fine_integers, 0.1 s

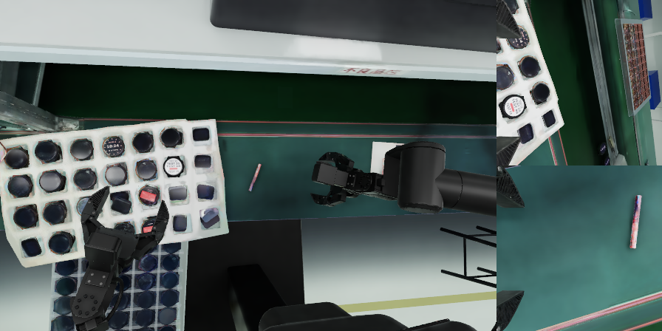R 287 -135 42, 5 20 -98, 97 -25 0, 96. L 265 328 207, 78 -22 -59, -28 -96 -1, 108. Camera 303 212 895, 2 -17 -99, -1 -99 17
28705,-13493,4180,-23773,-18327,-2463,9650,26458,32821,20682,26685,-3881,13605,10800

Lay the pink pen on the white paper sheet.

28548,-7018,4074,-24066,-17742,-2842,9650,26458,32821,20682,26685,-3881,13605,10800
